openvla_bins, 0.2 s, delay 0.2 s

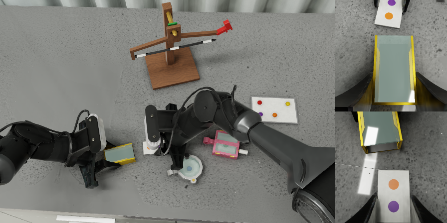R -17 80 751, -49 44 75, -8 -88 46, 32. L -134 106 737, 63 24 74, 24 85 -47, 40. Camera 715, -4 -47 -88

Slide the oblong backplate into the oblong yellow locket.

128 128 129 128 128 128 69 128 128 128 128 128 128 0
